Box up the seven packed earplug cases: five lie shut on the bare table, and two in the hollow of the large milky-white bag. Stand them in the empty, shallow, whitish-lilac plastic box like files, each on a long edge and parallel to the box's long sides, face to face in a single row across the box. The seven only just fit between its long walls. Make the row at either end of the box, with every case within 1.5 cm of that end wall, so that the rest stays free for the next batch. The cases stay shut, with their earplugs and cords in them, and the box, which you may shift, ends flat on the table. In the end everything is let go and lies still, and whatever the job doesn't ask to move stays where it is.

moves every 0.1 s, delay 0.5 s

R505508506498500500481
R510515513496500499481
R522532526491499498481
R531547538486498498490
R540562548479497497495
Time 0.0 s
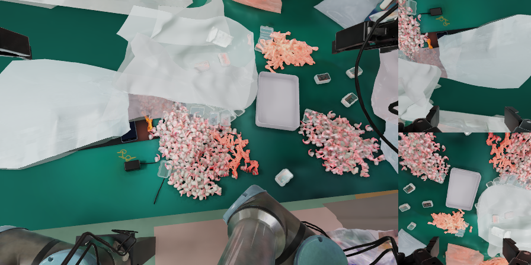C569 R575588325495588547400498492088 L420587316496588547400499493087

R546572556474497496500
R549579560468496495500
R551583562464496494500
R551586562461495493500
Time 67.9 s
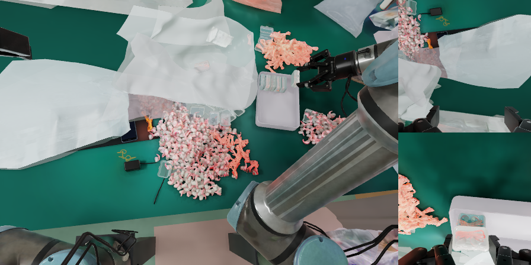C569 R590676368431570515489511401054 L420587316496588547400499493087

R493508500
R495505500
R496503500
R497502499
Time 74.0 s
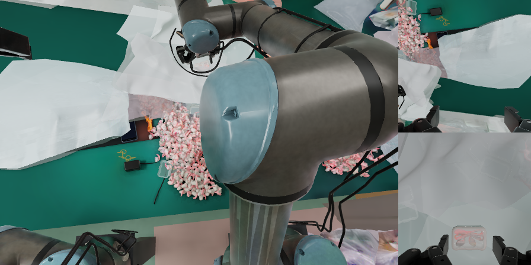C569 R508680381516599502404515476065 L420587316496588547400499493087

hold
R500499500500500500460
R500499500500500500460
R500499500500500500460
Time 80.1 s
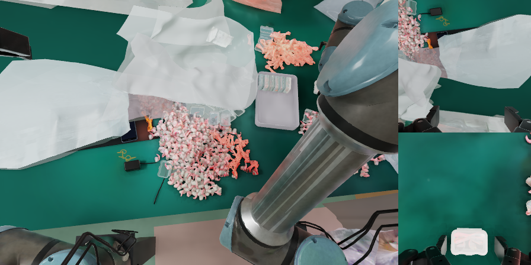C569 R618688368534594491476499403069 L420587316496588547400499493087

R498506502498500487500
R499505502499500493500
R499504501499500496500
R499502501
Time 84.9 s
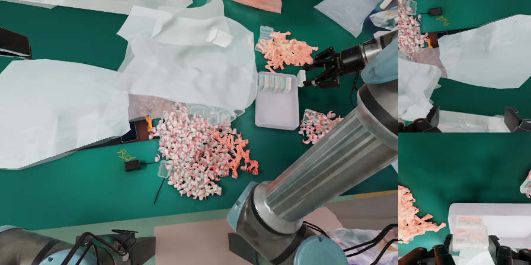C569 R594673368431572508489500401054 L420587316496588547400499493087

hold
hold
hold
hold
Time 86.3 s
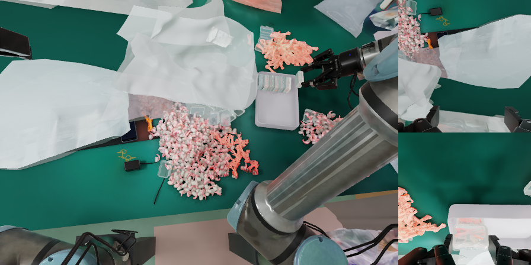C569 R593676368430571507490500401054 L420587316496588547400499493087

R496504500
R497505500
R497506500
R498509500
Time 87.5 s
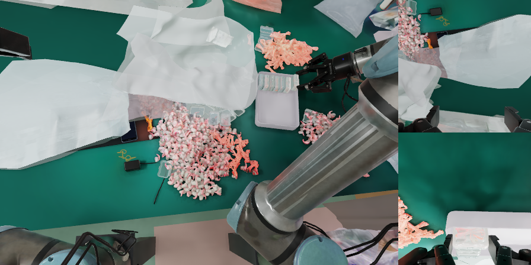C569 R592682369429570507491501400054 L420587316496588547400499493087

hold
hold
hold
R500499500500500500514
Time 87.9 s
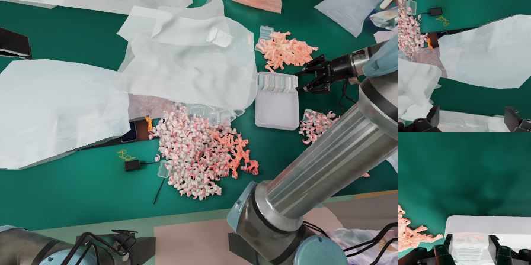C569 R592683369429570507491501400054 L420587316496588547400499493087

R500499500500500500506
R500499500500500500506
R500499500500500499506
R500491500
R500482500
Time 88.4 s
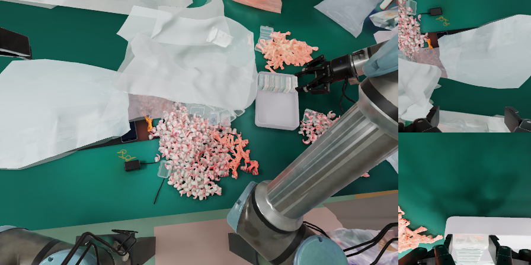C569 R592683369429570507491500400054 L420587316496588547400499493087

R504465500
R509450500
R513445499
R516445499
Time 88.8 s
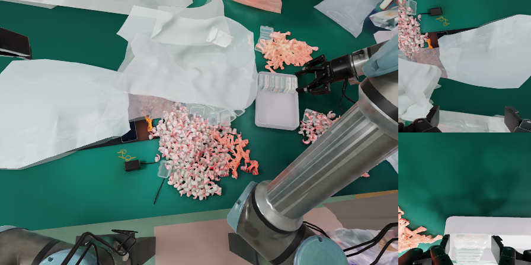C569 R592683369429570507491500400059 L420587316496588547400499493087

R514454499
R512464499
R508476499
R506485499
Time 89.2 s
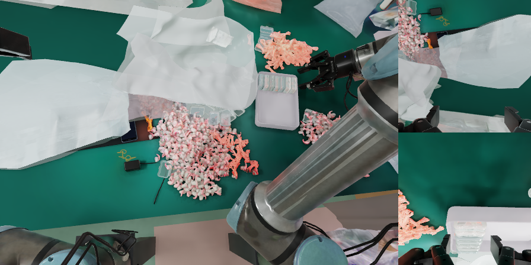C569 R593674369430571506491500400059 L420587316496588547400499493087

R504492499
R502496500
R502498500
hold
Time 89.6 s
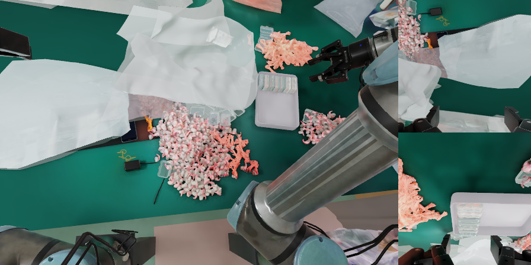C569 R596664368430571507491500400059 L420587316496588547400499493087

hold
hold
hold
hold
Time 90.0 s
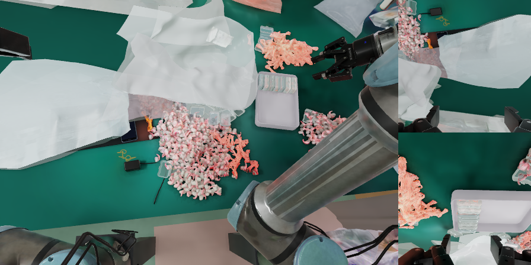C569 R597662368430571507491500400059 L420587316496588547400499493087

hold
hold
hold
hold
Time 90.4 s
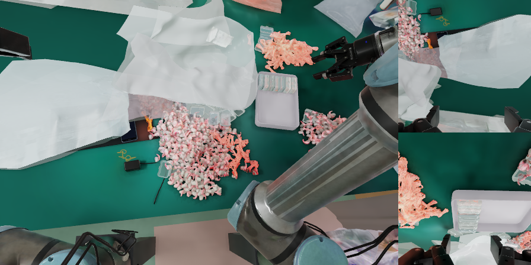C569 R597662368430571507491500400059 L420587316496588547400499493087

hold
hold
hold
hold
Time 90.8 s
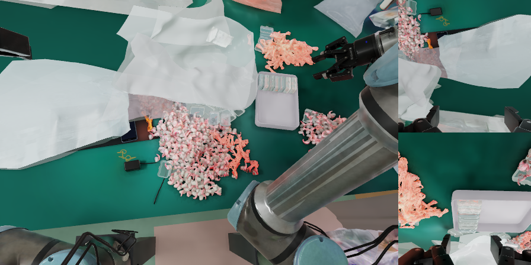C569 R597662368430571507491500400059 L420587316496588547400499493087

hold
hold
hold
hold
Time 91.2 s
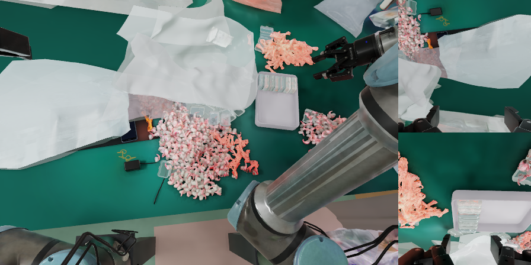C569 R597662368430571507491500400059 L420587316496588547400499493087

done
